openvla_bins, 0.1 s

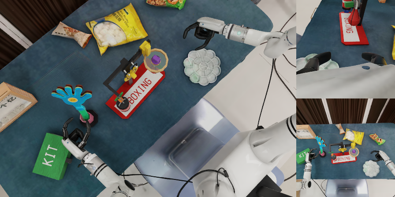R 178 -228 991, -66 66 36, -69 -72 7, 61, tips -1 90 130, -12 143 148, -18 69 92, -34 75 80, -51 77 69. L -261 87 920, 19 -98 3, -98 -19 11, 54, tips 0 90 127, 16 137 147, 20 69 88, 37 74 78, 53 77 69. Camera 1052, 1 -19 -98

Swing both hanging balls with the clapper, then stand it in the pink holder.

128 128 128 128 128 128 157 128 128 128 128 128 128 128 128 128 128 128 128 128 128 128 127 132 128 128 128 128 152 128 128 128 128 128 128 128 128 128 128 128 128 128 128 128
